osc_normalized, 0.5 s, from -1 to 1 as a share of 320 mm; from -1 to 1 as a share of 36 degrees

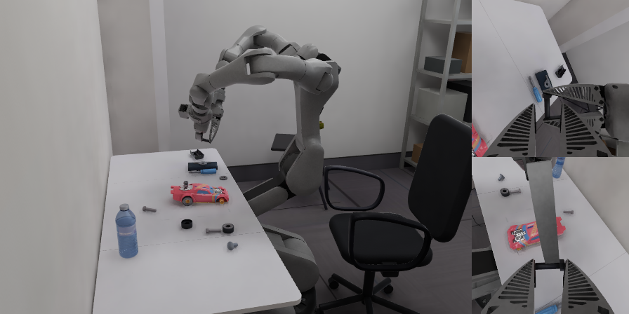R 438 -109 230, 31 42 -85, 93 -33 18, 55. L 446 -77 258, -2 -74 -67, -35 -63 70, 47. Camera 485 1786 829, -10 -93 -34, -99 10 0

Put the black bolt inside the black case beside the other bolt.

[0.006, -0.014, -0.008, -0.002, 0.015, -0.016, 0.25, 0.003, 0.001, 0.002, 0.004, -0.012, 0.000, 0.16]
